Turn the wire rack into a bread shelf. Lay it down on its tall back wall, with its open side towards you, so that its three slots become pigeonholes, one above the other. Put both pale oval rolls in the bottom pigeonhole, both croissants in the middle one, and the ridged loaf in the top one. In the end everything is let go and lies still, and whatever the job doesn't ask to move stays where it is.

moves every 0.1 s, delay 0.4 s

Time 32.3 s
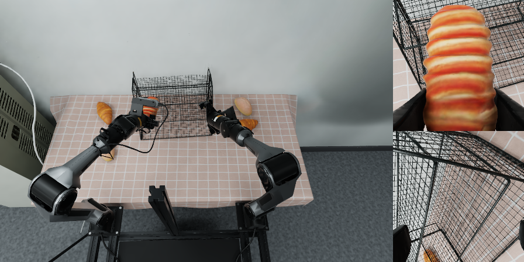C560 R517715395466565568538576447100 L458702381518574564597498476056

R533503499492504485500 L538507514503513500490
R538507500490506481500 L536508516503513500490
R539512500490507479500 L531509515503511500490
R537515501490508478500 L521505511502507500490
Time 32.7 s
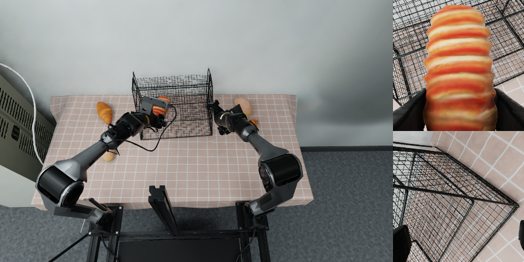C560 R526718392476578559547562437100 L467703383525574562593499464056

R533515501491508478500 L514501507502504499490
R528514502492508478500 L509499504
R523512502493508479500 L508499503
R515506503496506485500 L507499502
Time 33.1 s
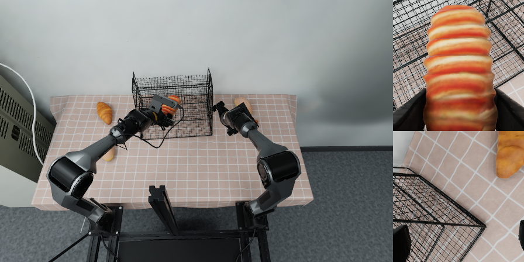C560 R538722391496587550555543429100 L475707388531574560588501453056

R512505503497506486500 L507500502
R511505503498505486500 L506500502
R510505503498505485500 L504500501
R507501503500504490500 L502499500
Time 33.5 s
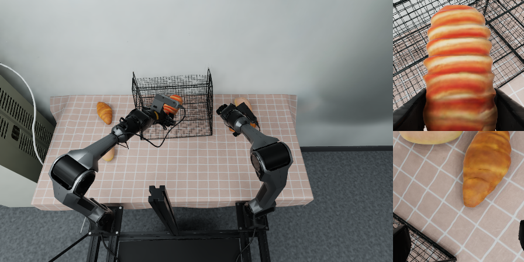C560 R547728392521589541557522421100 L476707389532573560587501451056

R506500504500504491500
R506500504500504490500
R506501504500504488500
R505500504501503489500
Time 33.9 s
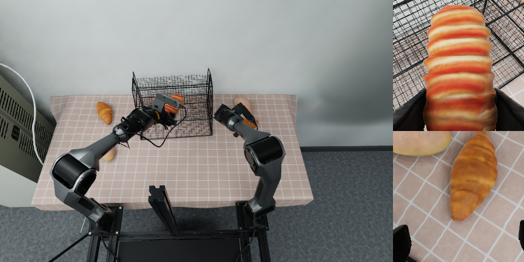C560 R550731392536586536557510418100 L478707389533573560587500451056

R505500504501503490500
R504499504501503491500
R503497503501502494500
R502496503502501497500
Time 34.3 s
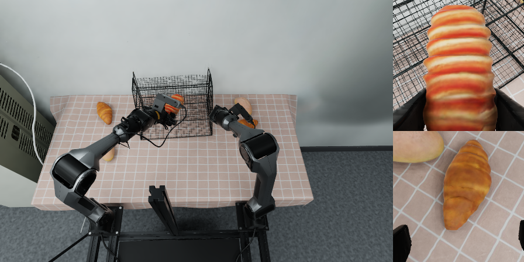C560 R551733392546582533555502417100 L478707389534572560587500451056

R501495503502501498500
R501495503
R501495503
R500495503
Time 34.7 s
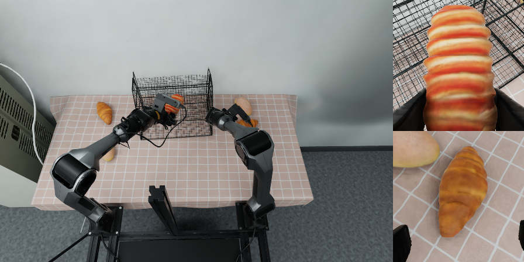C560 R552735392553578532554497416100 L478707389534572560587500451056

R500496502
R500498501
hold
hold
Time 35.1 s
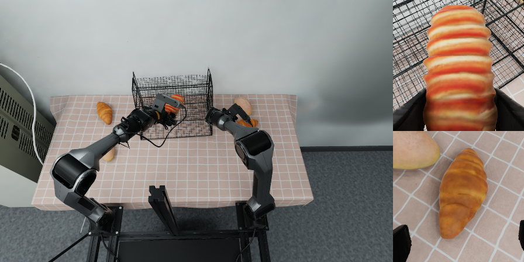C560 R553734393554578532554497416100 L478707389534572560587500451056

hold
R508510504 L506504512499498500490
R515520507 L511508524
R520529511 L511509533499497501490
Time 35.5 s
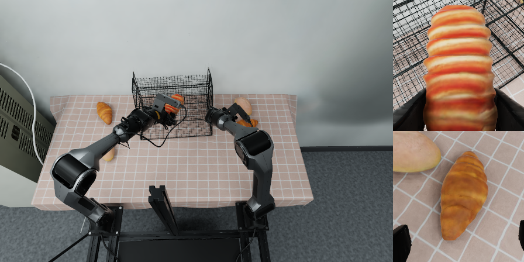C560 R553733393555577533553498416100 L478707389534572560587500451056

R525535511 L508510536499496501490
R524533510 L504508533499497501490
R521530509 L500506530499497501490
R516524507 L498507525
R514521505 L498509521
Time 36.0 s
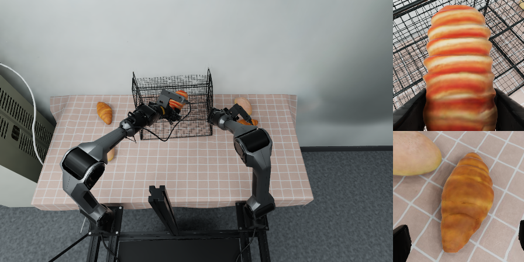C560 R556739396555576533554498416100 L483708397534572561587500451056

R509514502500499501460 L497508513499499501525
R506509499500499501460 L496506506499499501525
R503505498499499501460 L496503502499499501520
R503504497499500501460 L496502502
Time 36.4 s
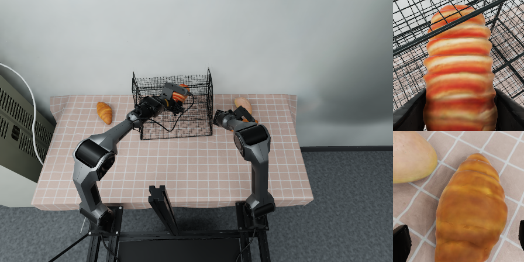C560 R562747400555576533554498416100 L485710406532572561588500453056

R503504497499500501460 L496503502
R503504497499500502460 L495503501
R502504497499500501460 L496504501
R502502497 L492502494500495500500
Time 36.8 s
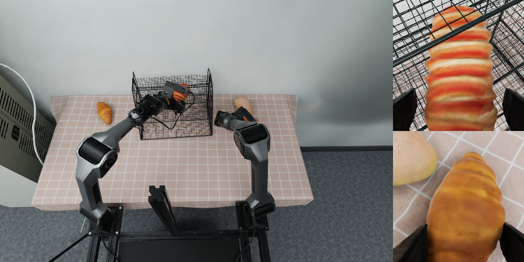C560 R563749401555576534555499416063 L485711408532572561588500453080

R501501497 L490501487501490500500
R499488497499499500490 L484499488502485499500
R497475497500498500490 L482493493505482498500
R490468495500492500490 L479492503506481498500
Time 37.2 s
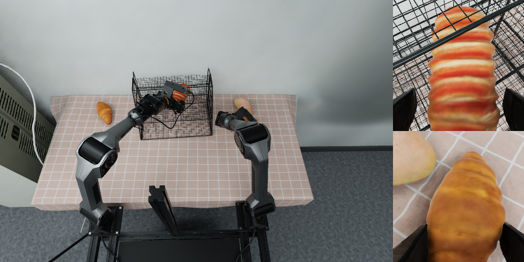C560 R564750401554577534555499416063 L484711408531573561589500454080

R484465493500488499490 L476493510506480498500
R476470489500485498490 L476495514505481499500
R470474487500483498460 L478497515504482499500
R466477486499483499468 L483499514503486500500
